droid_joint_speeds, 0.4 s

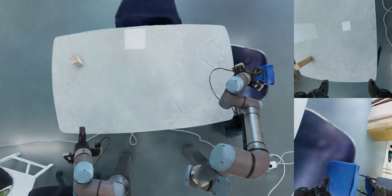R joints 67 -60 105 -171 -124 127, 635 -601 893, 21 -71 -67, 22 -63 74, 66. L joints 74 -123 126 -115 -71 -91, 396 424 1052, 43 22 -88, -90 23 -38, 75. Camera 546 82 2284, 0 -2 -100, -10 -99 2

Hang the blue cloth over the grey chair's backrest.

done
